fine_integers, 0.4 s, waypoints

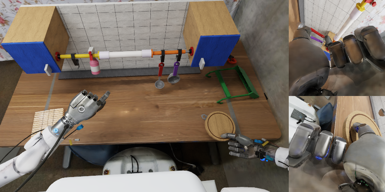R 287 -389 79, 34 94 1, -6 1 100, 8, tips -39 -157 235, -39 -173 237, -19 -147 138, 2 -149 134, 22 -156 126. L 417 129 253, 82 -26 -51, 39 -40 83, 35, tips -74 145 226, -73 190 227, -35 155 128, -17 158 123, 1 165 116. Camera 19 -17 903, 52 -2 -85, -5 -100 0
28719,-38933,7945,2923,20123,20044,821,-3899,-15672,23515,-3856,-17319,23654,-1857,-14732,13826,234,-14945,13382,2235,-15632,12566,41691,12874,25342,19774,10729,8843,3535,-7380,14529,22612,-7287,19049,22678,-3528,15539,12760,-1671,15814,12334,148,16479,11645

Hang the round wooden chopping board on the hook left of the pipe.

33979,-24584,13488,895,18896,20102,0,-3898,-15672,23516,-3854,-17314,23652,-1857,-14732,13826,228,-14955,13370,2234,-15633,12566,38819,11602,25229,17533,13786,4074,3771,-7386,14541,22609,-7274,19017,22672,-3529,15540,12758,-1665,15804,12349,148,16479,11645
